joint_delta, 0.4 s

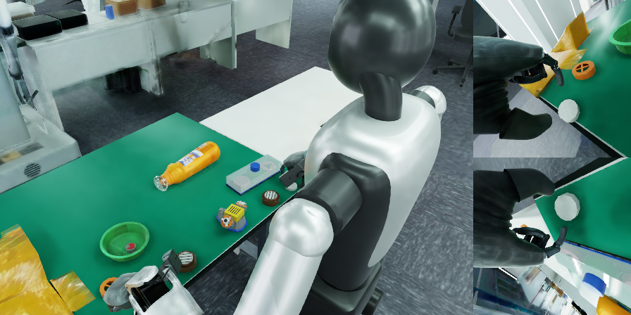R joints -2 -23 15 -101 55 38 17, 348 -275 29, 0 0 -100, 100 -1 0, 59, tips 43 104 118, 39 152 137, 23 110 67, 1 114 69, -21 114 67. L joints -2 34 -7 -99 -46 -39 19, 358 398 63, 0 0 -100, -90 -44 0, 56, tips 72 -101 127, 72 -142 140, 47 -101 73, 25 -111 71, 5 -114 70. Camera -179 653 886, 53 -62 -58, -76 -65 0

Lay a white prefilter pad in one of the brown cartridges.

R500505510525511477493478t506514485i500491497 L500500500500500500500504t500500500i500500500
